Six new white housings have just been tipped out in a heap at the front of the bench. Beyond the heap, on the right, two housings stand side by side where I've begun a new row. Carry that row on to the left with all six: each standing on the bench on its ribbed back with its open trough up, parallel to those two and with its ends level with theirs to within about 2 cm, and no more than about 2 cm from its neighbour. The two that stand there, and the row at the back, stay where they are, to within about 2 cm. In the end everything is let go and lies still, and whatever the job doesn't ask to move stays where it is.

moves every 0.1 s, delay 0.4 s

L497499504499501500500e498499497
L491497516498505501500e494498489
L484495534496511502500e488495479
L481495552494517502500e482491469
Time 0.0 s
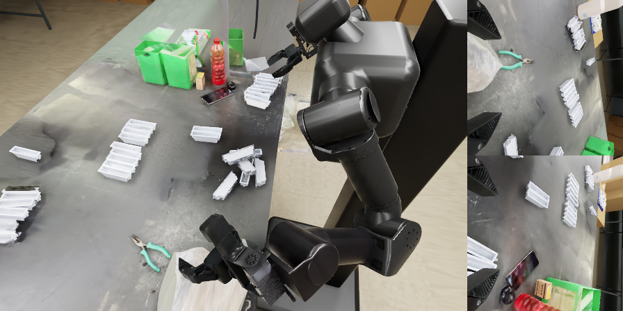C547 R533670535419558490489502599103e630649471 L468671330439558554565498576104e583652329

L485498567492521501500e475487462
L495504578491524500500e471483459
L510511584491526499500e468478458
L526519583490527497500e465474459
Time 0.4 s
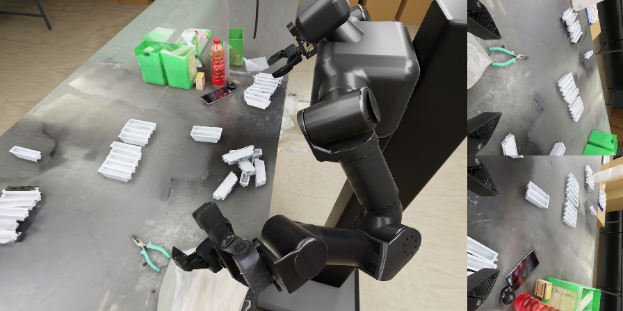C547 R533670535419558490489502599103e630649471 L464670339443559557571502570104e579651323

L543528575490527495500e463471462
L556532562490526494500e464469466
L564536546489523493500e466469472
L565534531490520493500e468471477
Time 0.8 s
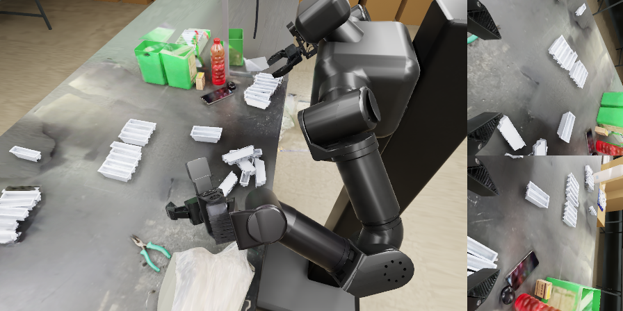C547 R533670535419558490489502599103e630649471 L463672369462566565590509544104e568644308

L560529518491516493500e473474483
L548523508493512494500e479480488
L530513503496508496500e487488493
L513506500498503498500e495495497
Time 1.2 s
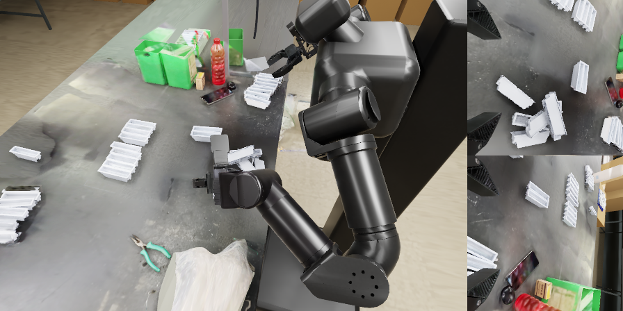C547 R533670535419558490489502599103e630649471 L484684392488577563599506511104e554633296

L504502500
L502500501
hold
hold
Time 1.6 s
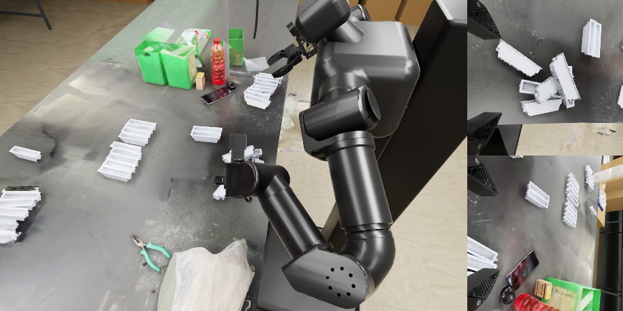C547 R533670535419558490489502599103e630649471 L499692395502582558600500497104e547626292

hold
hold
L499502497499501501500e499497498
L496505487496502501500e496490495
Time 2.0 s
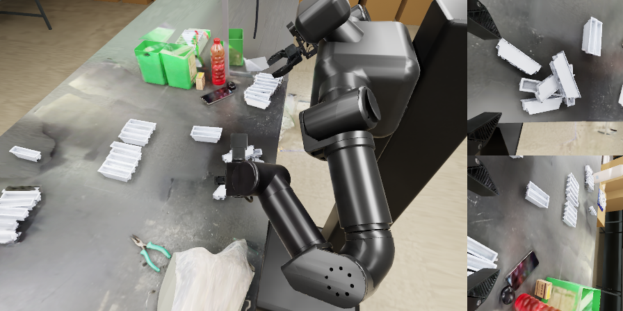C547 R533670535419558490489502599103e630649471 L500692395502582557600500497104e546625291

L492510473492503501500e491481492
L487513461488505502500e485472489
L483513454485507503500e479465489
L479511451483510504500e471460491
L475508453483513504500e464457495
L472504460483516504500e456456502
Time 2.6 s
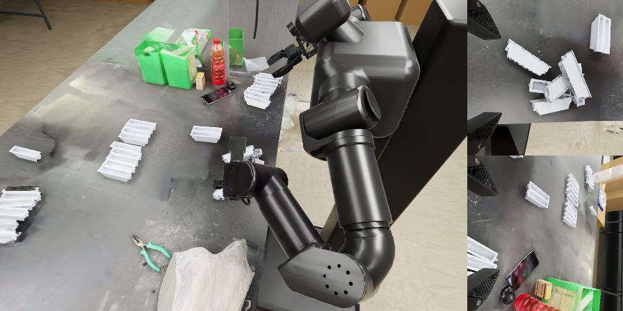C547 R533670535419558490489502599103e630649471 L498694388503586551600501493104e543620290

L469501473483519504500e448460510
L470499491486522504500e442466519
L476501512489525502500e440477528
L478500530492526502500e440485537
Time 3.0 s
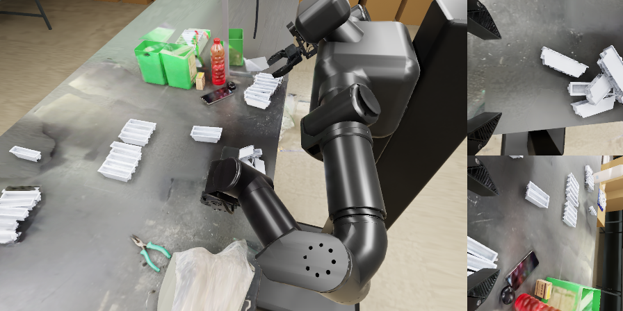C547 R533670535419558490489502599103e630649471 L490698373504594534598503481104e533607287

L485500552496527501500e441495545
L500503566499527499500e446506550
L511504577502526498500e453514553
L523504583505524496500e461521554
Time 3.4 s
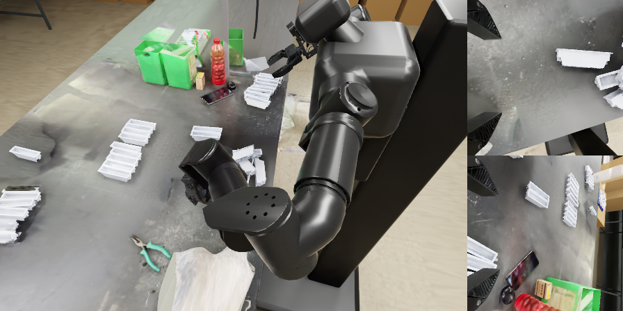C547 R533670535419558490489502599103e630649471 L478697368505599514588502453104e512594293

L531502583507522495500e470526552
L536499578508519495500e478527548
L538496569508515494500e485526542
L535495557508512494500e491523534
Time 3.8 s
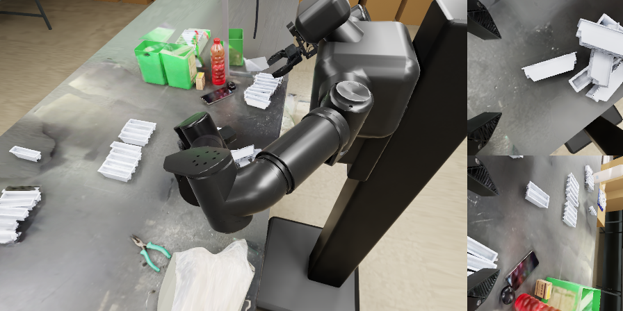C547 R533670535419558490489502599103e630649471 L476697396509599510562502421104e489595315

L527495542506509496500e495518525
L517497524503505498500e498511515
L507498511e499505506
L501500503
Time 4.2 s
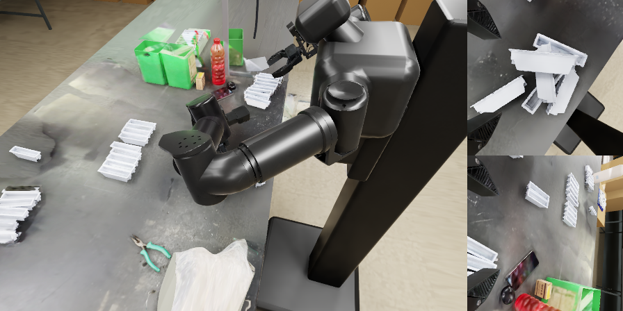C547 R533670535419558490489502599103e630649471 L488696422518597515543506410104e481604332

hold
hold
hold
hold
